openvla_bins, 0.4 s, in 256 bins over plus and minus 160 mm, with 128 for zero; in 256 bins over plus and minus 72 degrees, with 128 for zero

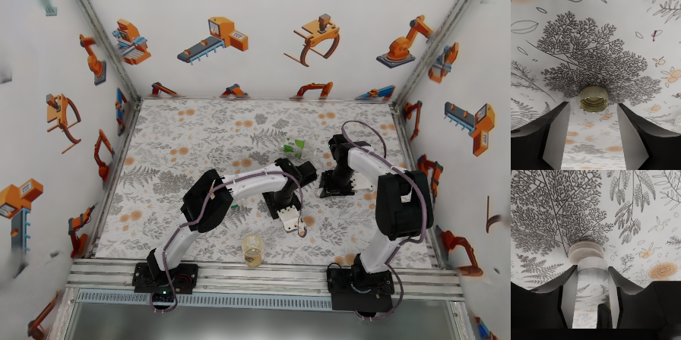R 245 78 997, 2 53 85, -4 85 -53, 32. L 75 105 996, 0 50 87, -93 31 -18, 52. Camera 942, -1 -49 -87

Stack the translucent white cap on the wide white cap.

128 128 128 128 128 128 71 127 128 128 128 128 128 140
